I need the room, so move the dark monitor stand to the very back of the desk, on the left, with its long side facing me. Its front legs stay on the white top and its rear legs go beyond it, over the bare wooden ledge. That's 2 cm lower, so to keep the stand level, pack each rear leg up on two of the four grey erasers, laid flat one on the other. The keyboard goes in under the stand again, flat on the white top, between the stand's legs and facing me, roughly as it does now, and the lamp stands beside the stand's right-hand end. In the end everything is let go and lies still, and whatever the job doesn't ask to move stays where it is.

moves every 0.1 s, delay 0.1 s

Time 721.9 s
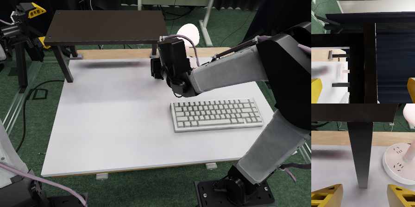C552 R515611380491549586599498511048 L411594405578501562500400501093

R567497481479511514512 L499498461507486511500
R569500484478515519506 L511499457512478520500
R565500485478517521500 L514501455514472527500
R559497488480520523500 L520507451511469532500
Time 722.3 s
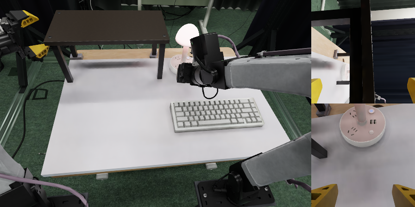C552 R541617369501574567600505492059 L413592390569505573509400498093

R556490494483523524500 L524512449508468535500
R554486498486526523500 L534521450500471532500
R554489498486528522500 L537529451494472528500
R554495497486529521500 L537537454490475525500
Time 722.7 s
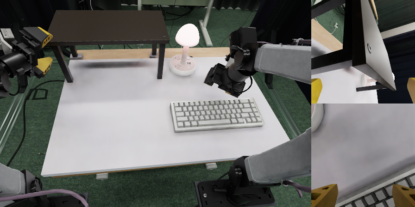C552 R564620361503591542589517458059 L427594370543518588540408500093

R555496497487530519500 L536542455488476524500
R557496497487531518500 L534545456487479525500
R558496497487532516500 L532545455487481526500
R560498497487533515500 L529544455489485530500
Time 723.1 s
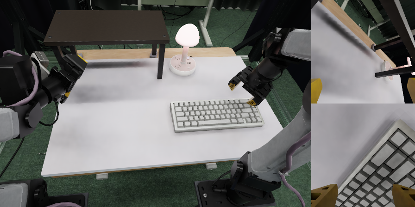C552 R583622355496598517565516425059 L448604353527537589560421515093

R561500497488534514500 L528543455490489534500
R560505496488534515500 L523542457493493540500
R558508496488534515500 L519539460496496544500
R540515500492526511500 L512535465499498546500
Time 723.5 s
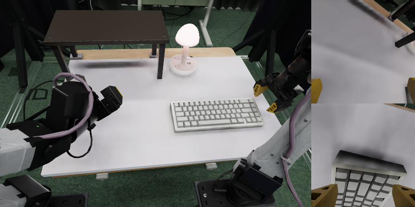C552 R603625349482598498530504405059 L468616337516553583584448518093

R524520504497519507500 L509530471501501547500
R507523505501511504500 L505520488506500536500
R500525508503506502500 L503517501508499525500
R497517505503503502500 L496524508506496515500
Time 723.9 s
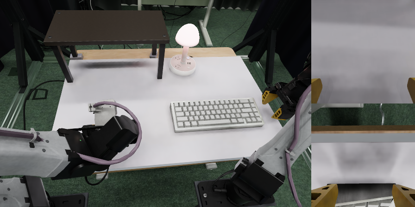C552 R611634349475597495511498401059 L474629326498559581599490510093

R495510499501502503500 L493529511504497510500
R498503501501502502500 L491522508502497507500
R499500502502502502500 L486516501499498508500
R500500503 L484510499499497507500
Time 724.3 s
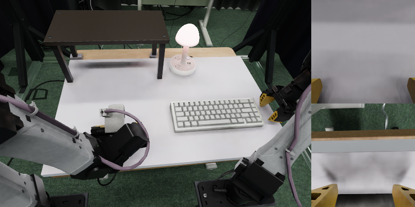C552 R610637348474596495510498400059 L477634329496555584599494509093

R500500503 L485509499500497506500
R500500502 L485509499500497506500
L485509498499497506500
L487507498499497505500
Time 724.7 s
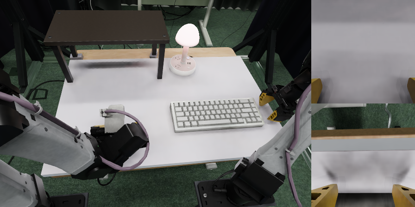C552 R609637349473596497509499400059 L476635329494554584599497510093

L492504499500498503500
L494503499
L497502499
hold
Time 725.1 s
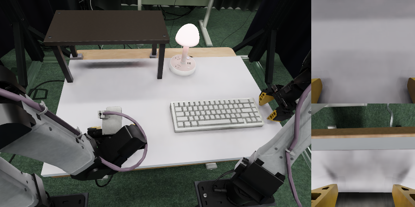C552 R609637349472596498509500400059 L474637329490554583599500511093

hold
hold
R493501498
R485501497
R478498496
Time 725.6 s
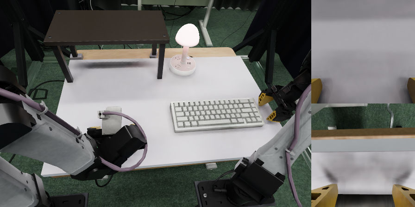C552 R609638349472596498508500400059 L473637329490554583599501512093

R473494498
R464494492501504500500
R459494486501508500500
R449494478499513502500
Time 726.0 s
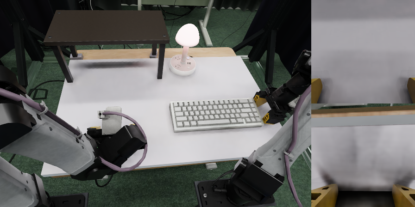C552 R602639347475597499507501400059 L473637329490554583599501512093

R442495477499516504500
R441494480500517504500
R442493481500518504500
R441493484500519505500
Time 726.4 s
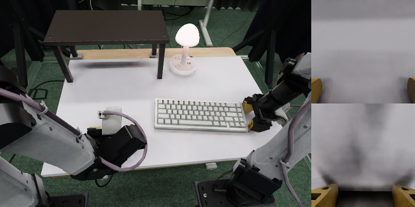C552 R587639339476597502494500400059 L473637329490554583599501512093

R441491487501520505500
R441491491501520505500
R441490494501520505500
R442491505500514505500
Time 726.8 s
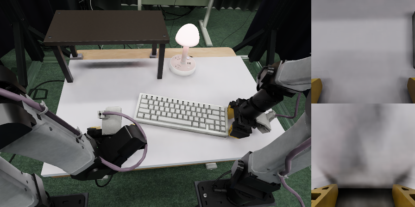C552 R569638333477597505480500402059 L473637329490554583599501512093

R445492515500509505500
R448493526500502505500
R451493532500497504500
R451492538502493504500
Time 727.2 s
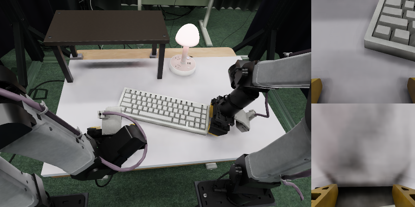C552 R553638336476597504477498403059 L473637329490554583599501512093

R450490541504490504500
R448489539504488504500
R446489537504487504500
R444489533503486504500
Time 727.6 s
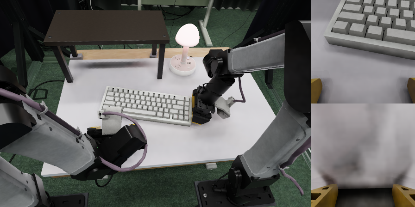C552 R539638347476597501488497401059 L473637328490554583599501512093

R442490530503485504500
R446490524503487504500
R450491518502488504500
R456490512501491503500
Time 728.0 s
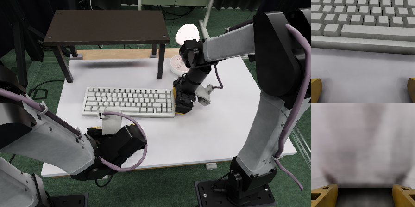C552 R524638355475597499501499400059 L473637328490554583599501512093

R459491509502493503500
R469491505502495503500
R478491504502496503500
R485492504501497503500
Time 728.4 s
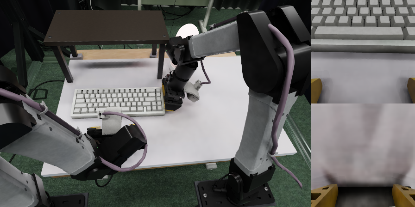C552 R516638357475597497507499400059 L473637328490554583599501512093

R487492504501497503500
R487492504502497503500
R487492504502497504500
R488492503502497503500
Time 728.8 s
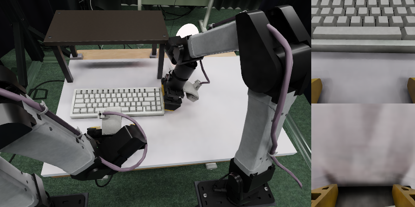C552 R516637357475597497507499400059 L473637328490554583599501512093

R491493502501498503500
R493495502
R497497501
hold
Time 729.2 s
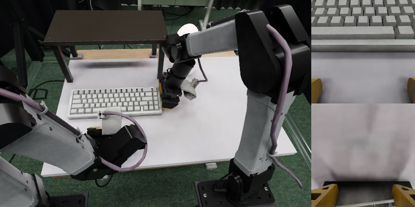C552 R513636358473596498508500400059 L473637328490554583599501512093

hold
hold
R508492500 L500501505
R516485500501498500500 L499503510
R532473495503491496500 L499504519
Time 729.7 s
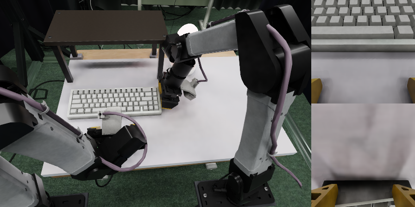C552 R513635357472596495510498401059 L473637330490554584599500513093

R545463492506484493500 L498506524
R557457487512474488500 L499505525499503502500
R562458482515465484500 L500505522498504502500
R567462474515458479500 L499505521497504502500
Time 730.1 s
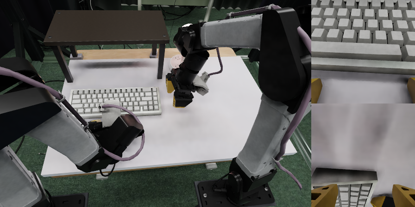C552 R522624351475597492527499404059 L472637337488552585599498515093

R572469467513456475500 L499504523497504502500
R557485477509468479500 L498504529497503501500
R540497490506481484500 L497504531497503500500
R529507496502492487500 L497504532497503500500
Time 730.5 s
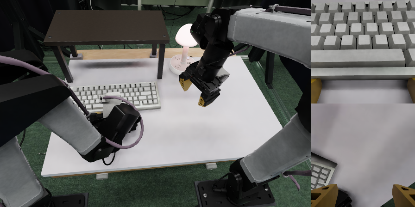C552 R535611343489599500561507421059 L471638345488553584599500514093

R525510495500497489500 L498503533498504500500
R523509495499500490500 L499503534498504500500
R522508495499502491500 L499503536498504500500
R518505497500502492500 L499503537498504500500
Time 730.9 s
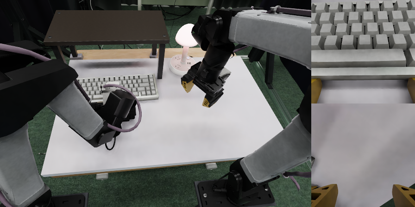C552 R538612342494600500566504425059 L469638355487553584599501515093

R512502498501501494500 L499503538498504500500
R507500499501501497500 L499503538498504500500
R504499500 L498503538498504500500
L498503538498504500500
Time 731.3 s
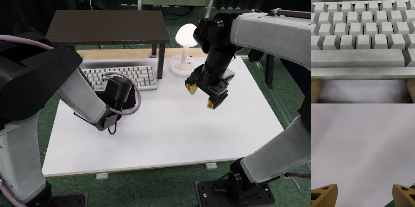C552 R541613342499600500566501425059 L468638368487553584599501515093

L498503538498504500500
L497503537499504500500
L497503535499504500500
L497504530499503500500
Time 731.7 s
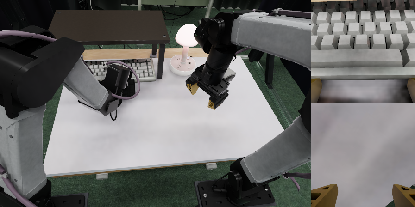C552 R542613342500600500565501424059 L467638380488554584599500514093

L497504527499503500500
L498504517499503500500
L499504510499503500500
L499504504498503500500
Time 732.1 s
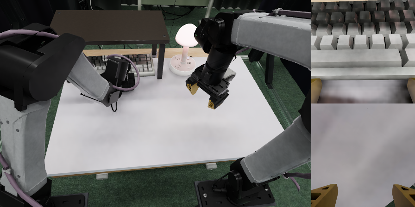C552 R542613342500600501565501424059 L467638386488553584599501514093

L499504504
L499504504
L499504504
L499504504
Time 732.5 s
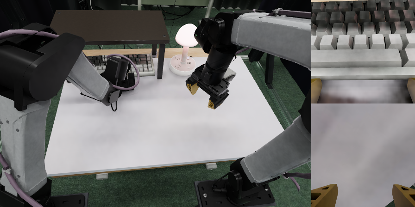C552 R542613342500600500565501424059 L467638387488554584599501514093

L499504503
L499500500
L500496495
L499487482
L499478470
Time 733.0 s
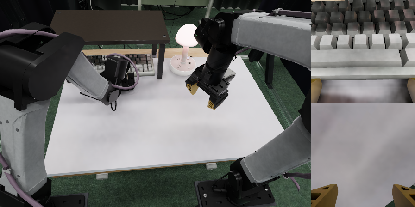C552 R541613342499600500565501424059 L467638387489554583599501513093

L495469456
L493460451503500499500
L486456445504500498500
L478458441504499498500
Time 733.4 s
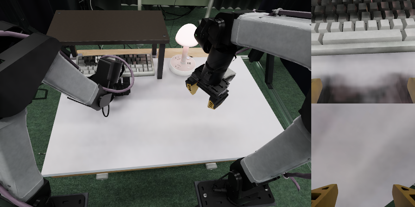C552 R541613342499600500565501424059 L463631373490558581599502511093

L470461439504498499500
L468462439504499499500
L478474460504499498500
L489485482505499498500
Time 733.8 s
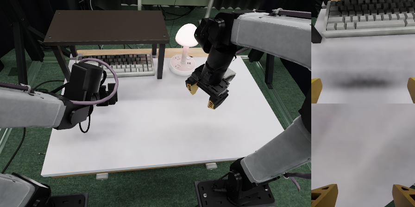C552 R541613342499600500565501424059 L454618354490557582599501511093

L497499493
L497504492
L498503493
L498502494
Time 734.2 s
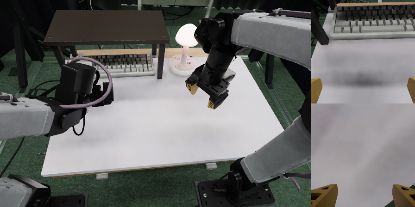C552 R541613342499600500565501424059 L453616352490555583599500512093

L499499496
L500496498
L500497499
hold
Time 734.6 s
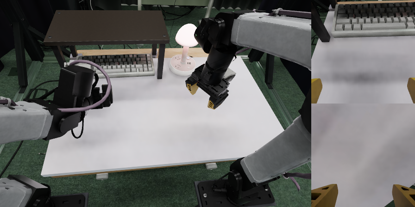C552 R541613342499600500565501424059 L453617351490555583599500512093

hold
hold
hold
hold
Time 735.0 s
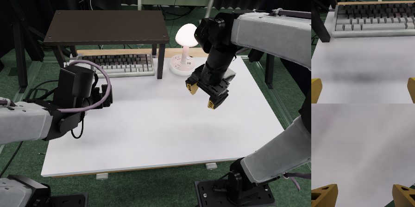C552 R541613342499600500565501424059 L453617351491555583599500512093

hold
hold
hold
hold
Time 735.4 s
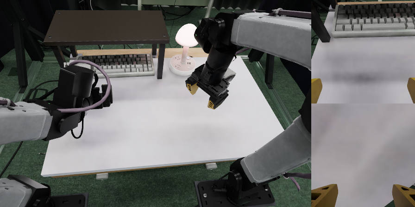C552 R541613342499600500565501424059 L453617351491555583599500512093

hold
hold
hold
hold
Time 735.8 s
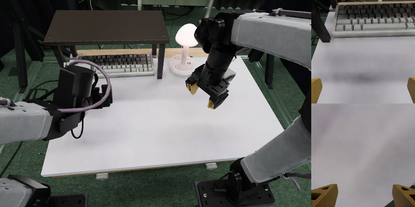C552 R541613342499600500565501424059 L452617351490555583599500512093

done
